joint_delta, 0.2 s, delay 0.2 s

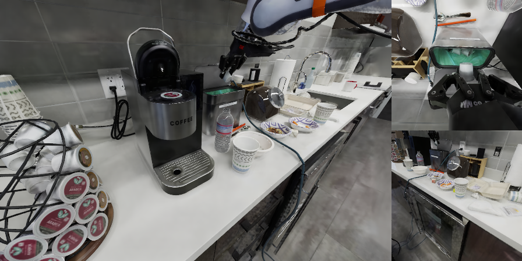R joints 9 40 -2 -57 -4 126 8, 860 101 285, 47 0 -88, 0 100 -1, 47. Camera 346 615 389, 72 -49 -49, -56 -83 1

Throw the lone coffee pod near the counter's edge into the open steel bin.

R485612506593506514492460
